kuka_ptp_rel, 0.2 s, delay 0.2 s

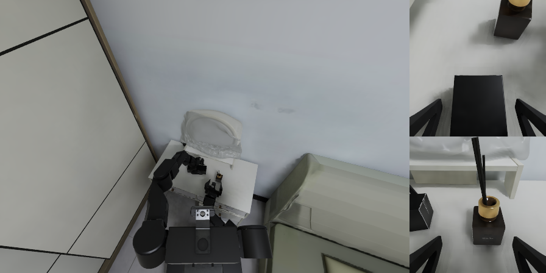R joints -4 0 46 -89 -1 -64 17, 421 -86 54, 92 -30 -23, -32 -95 -1, 80. L joints 67 -6 -83 24 18 -68 15, 541 14 39, -10 -69 -72, -99 13 1, 85. Camera -78 -11 1206, 63 0 -78, -1 -100 -1

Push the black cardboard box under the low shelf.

R: PTP_REL {A1 -0.05, A2 0.08, A3 0.10, A4 0.04, A5 0.18, A6 0.04, A7 0.16}
R: GRIP(84.7)
L: PTP_REL {A1 -0.48, A2 -2.75, A3 2.60, A4 4.67, A5 5.05, A6 -0.25, A7 -7.13}
L: GRIP(85.3)
